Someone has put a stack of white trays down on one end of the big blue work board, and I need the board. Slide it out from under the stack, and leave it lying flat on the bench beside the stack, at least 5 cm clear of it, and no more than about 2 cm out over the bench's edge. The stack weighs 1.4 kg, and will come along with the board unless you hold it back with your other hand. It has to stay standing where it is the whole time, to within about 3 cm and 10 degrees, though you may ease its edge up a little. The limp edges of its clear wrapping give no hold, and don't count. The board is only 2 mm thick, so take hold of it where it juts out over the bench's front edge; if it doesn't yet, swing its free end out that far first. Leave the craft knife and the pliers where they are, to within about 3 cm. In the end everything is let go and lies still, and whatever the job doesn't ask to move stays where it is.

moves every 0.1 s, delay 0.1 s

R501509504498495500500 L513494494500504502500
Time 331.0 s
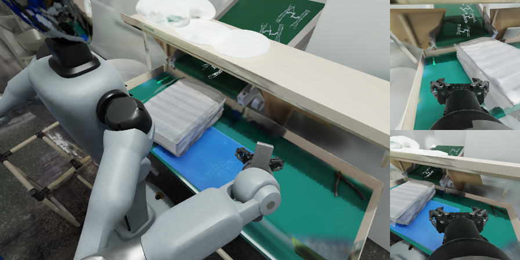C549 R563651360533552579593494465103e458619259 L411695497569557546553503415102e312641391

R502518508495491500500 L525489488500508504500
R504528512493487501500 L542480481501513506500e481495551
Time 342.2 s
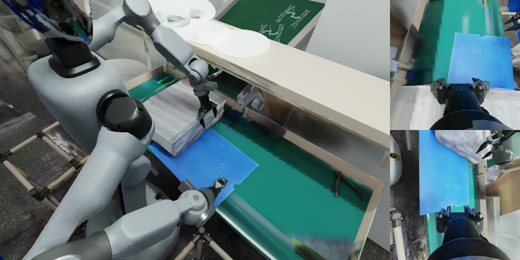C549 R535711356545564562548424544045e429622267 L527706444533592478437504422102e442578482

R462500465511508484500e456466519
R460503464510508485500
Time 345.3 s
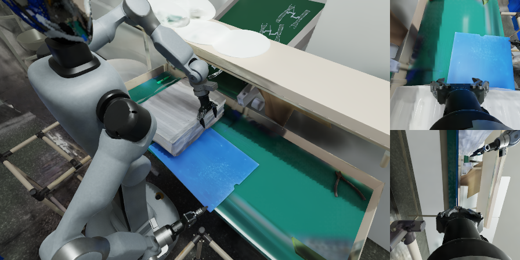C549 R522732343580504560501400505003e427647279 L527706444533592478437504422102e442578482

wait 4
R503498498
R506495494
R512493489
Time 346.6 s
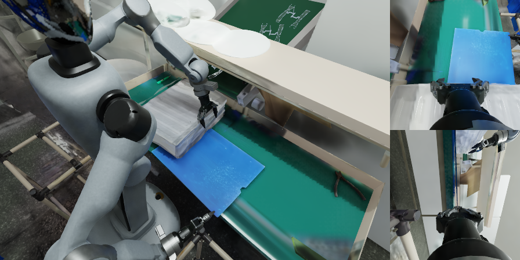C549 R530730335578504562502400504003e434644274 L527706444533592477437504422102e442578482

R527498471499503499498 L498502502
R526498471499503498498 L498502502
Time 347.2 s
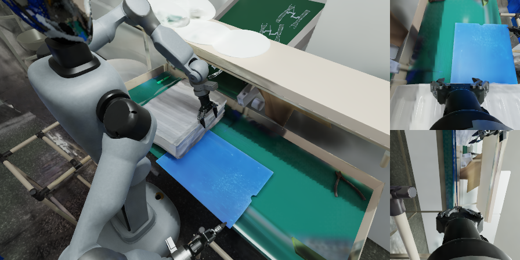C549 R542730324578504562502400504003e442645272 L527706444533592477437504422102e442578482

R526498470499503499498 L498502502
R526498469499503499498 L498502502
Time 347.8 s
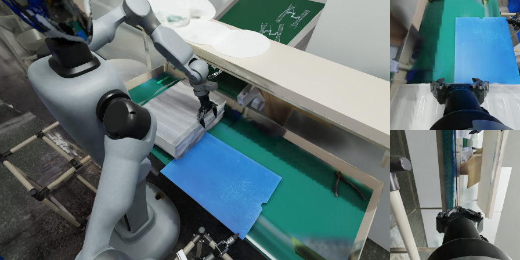C549 R553730313578504562502400504003e450647271 L527706444533592478437504422102e442578482

R532497463499503499498
R531497464499503498498e516509504
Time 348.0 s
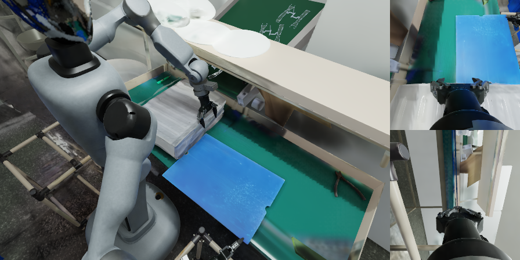C549 R558730307578504562502400504003e453648271 L527706444533592478437504422102e442578482

R524498474e513510505
R515498483
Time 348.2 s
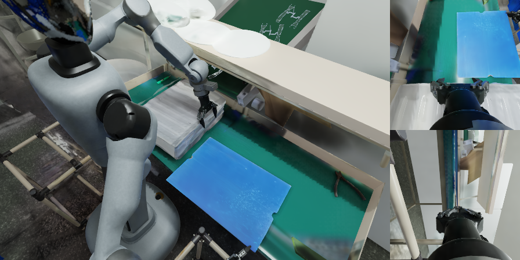C549 R563730302579504562502400504003e457649272 L527706444533592478437504422102e442578482

R508497491
R503498497
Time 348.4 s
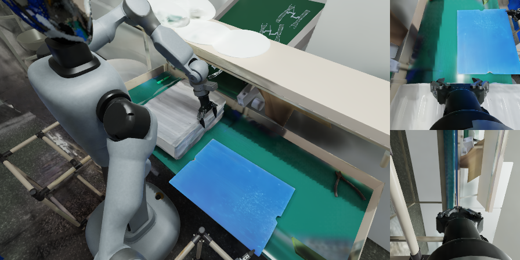C549 R565730299579504561501400505003e458650272 L527706444533592478437504422102e442578482

R503498497
R502498497
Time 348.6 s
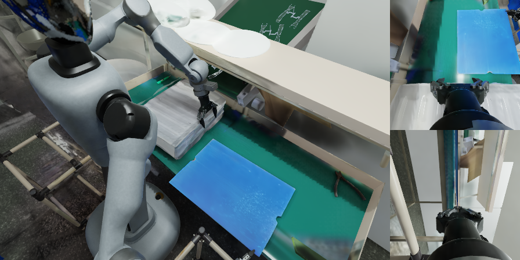C549 R565730299579504561501400505003e458651272 L527706444533592478437504422102e442578482

R501498498
hold
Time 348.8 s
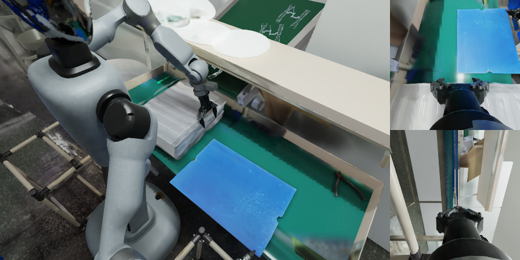C549 R565729299580503561501400505003e458651272 L527706444533592478437504422102e442578482

hold
hold
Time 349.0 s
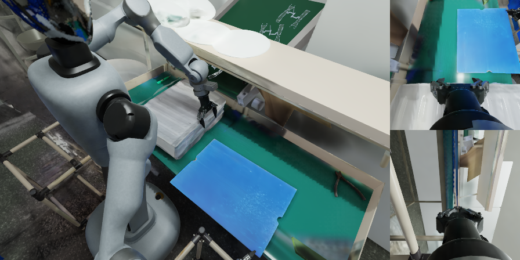C549 R566729298580503560501400505003e458651272 L527706444533592478437504422102e442578482

hold
R506500499500502500498 L504494496
R512501497500503500498 L508488493
R515500498500503500498 L510479492
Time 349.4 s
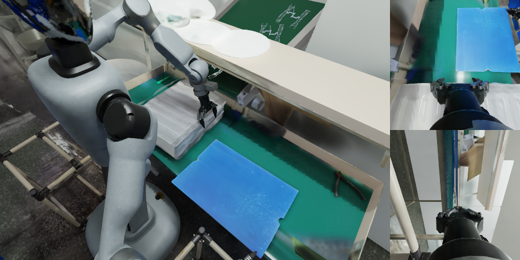C549 R567729298581503559501400505003e459651272 L527706444532592478437503422102e442577482

R515501497500504500498 L512471491
R515500497500504500498 L509469494
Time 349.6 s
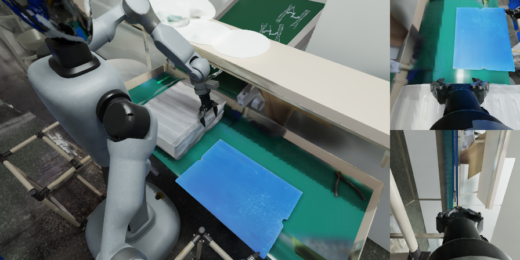C549 R570729297582504557501400505003e459652273 L528702444531592479437503422102e442575481

R515501498500504500498 L505470494
R508505500 L503470495
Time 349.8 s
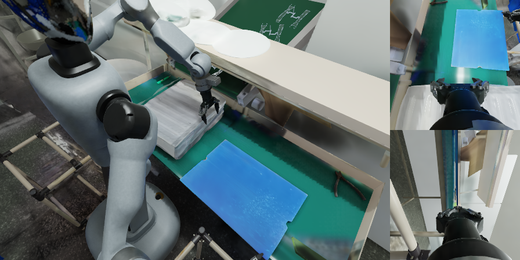C549 R573730296584504555501400505003e460652273 L529697443532592479437504422102e441572481

R502509501 L503469496
R499510500 L503480495
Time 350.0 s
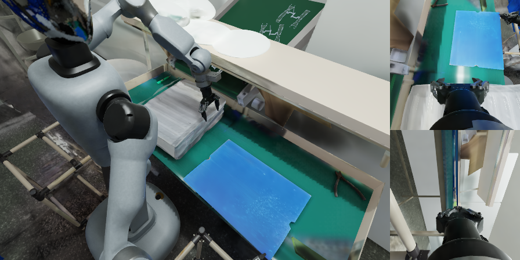C549 R575730296584503554501400505003e461654274 L528691444532592479437504422102e440569480

R498508500 L503490495
R498505500500500501522 L502496494e502494495
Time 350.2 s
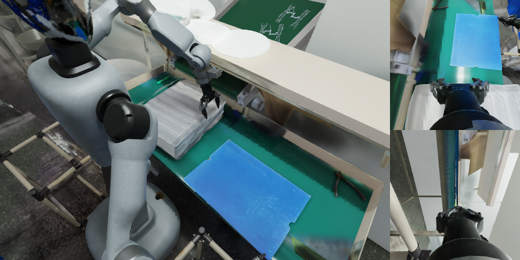C549 R575731296584503553501400505003e461655275 L529688444532592479437504422102e439567480

R498504500500500501522 L503496494e502494495
R498503501500500501518 L503497494
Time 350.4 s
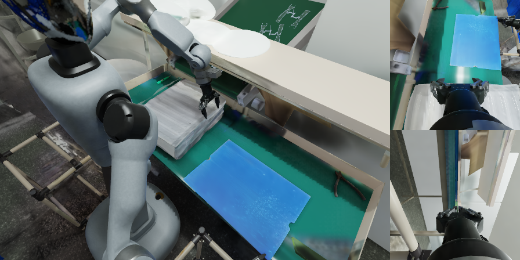C549 R575732296584503553501400505012e461655275 L528688444532592479438504422102e439566480

R498503501500500500506 L503497494
R498503501 L503497496
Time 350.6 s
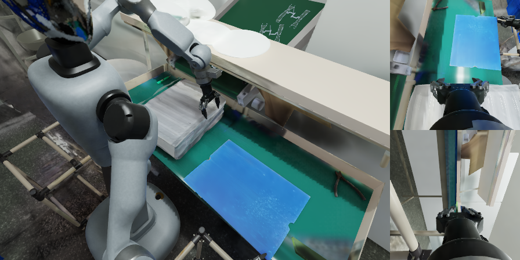C549 R575732296585503553501400504023e461655275 L529688443532592478437504422102e439566479

R499503501 L502498498
L501499498
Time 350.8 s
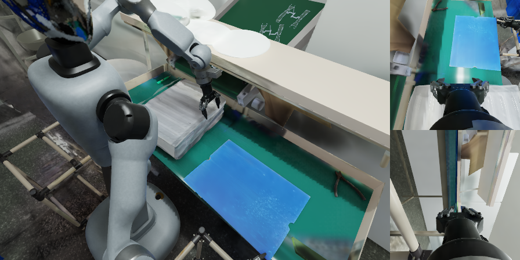C549 R575732296585503553501400504024e461655276 L529688443532592478437504422102e439566479

hold
R495501496
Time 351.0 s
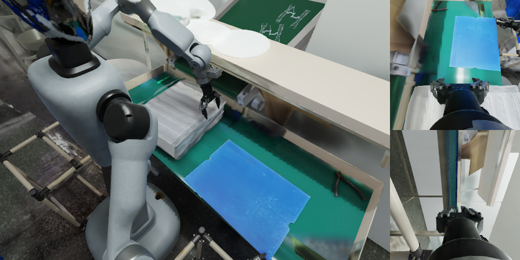C549 R575732296585503553501400505024e461655276 L529688442533592478437503422102e439566479

R490500492
R483501486
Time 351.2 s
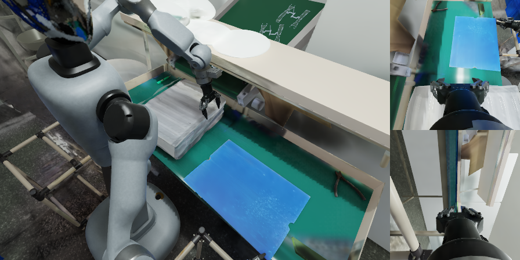C549 R574732295584503553500400504024e461655275 L529688442533592478437504422102e439566479

R477502482
R478502482
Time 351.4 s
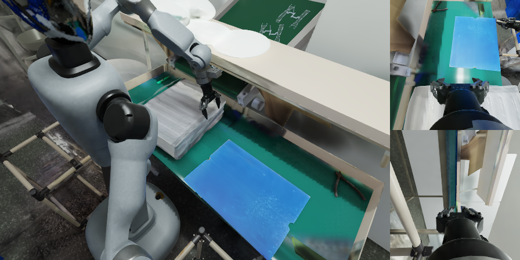C549 R571732293584502554500400504024e460655275 L529688442533592478437504422102e439566479

R482502484
R491501491 Le502496496
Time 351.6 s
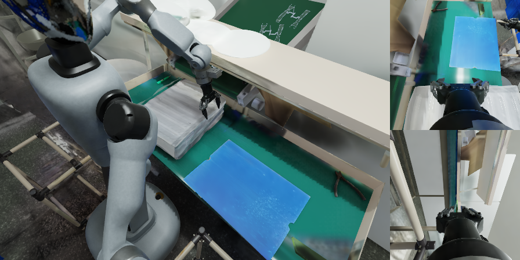C549 R566732290584503553500400504024e459654275 L529688442533592478437504422102e439565479

R496501496 Le502496496
hold
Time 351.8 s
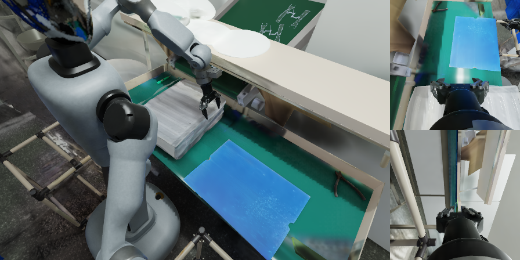C549 R565732288585503553501400505024e458654274 L529688442533592478437504422102e439565478

hold
hold
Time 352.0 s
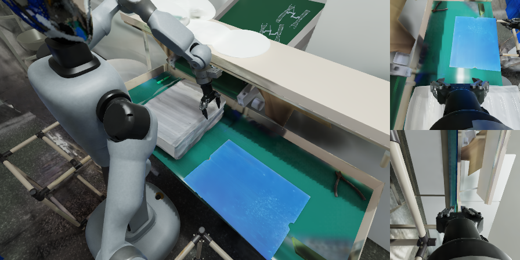C549 R565732288585503553501400505024e458654274 L529688442533592478437504422102e439565478

hold
hold
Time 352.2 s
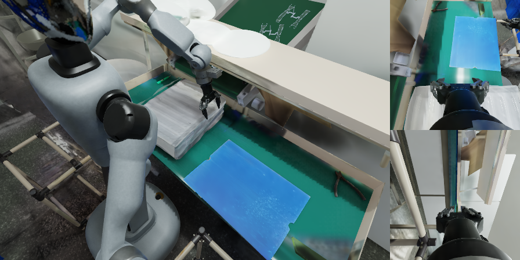C549 R565732288585503553501400505024e458654274 L529688442533592478437504422102e439565478

hold
hold
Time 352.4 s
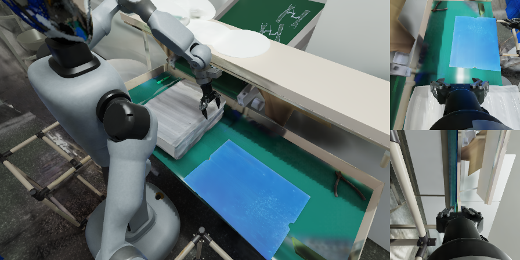C549 R565732288585503553501400505024e458653274 L529688442533592478437504422102e439565478

hold
hold
